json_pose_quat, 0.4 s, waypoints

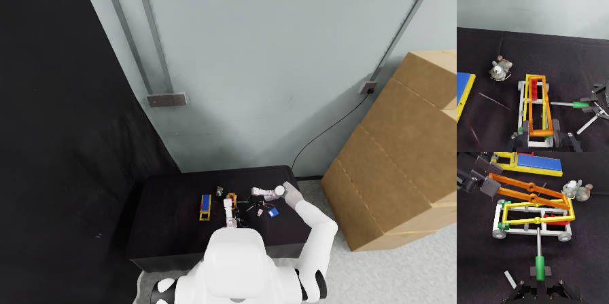R 505 -136 49, 14 77 -62, 99 -5 15, 11. L 435 -18 108, 84 -9 -54, 0 -99 16, 33. Camera -58 14 1181, 67 -3 -74, -7 -100 -3
{"right": {"position": [0.505, -0.136, 0.049], "rotation": [0.247, -0.630, -0.642, -0.361], "gripper": 0.011}, "left": {"position": [0.435, -0.018, 0.108], "rotation": [0.072, 0.876, 0.038, 0.476], "gripper": 0.033}}

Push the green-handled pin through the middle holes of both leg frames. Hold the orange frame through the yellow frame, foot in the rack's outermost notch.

{"right": {"position": [0.505, -0.136, 0.048], "rotation": [0.247, -0.629, -0.643, -0.361], "gripper": 0.000}, "left": {"position": [0.435, -0.017, 0.099], "rotation": [0.077, 0.876, 0.037, 0.475], "gripper": 0.020}}
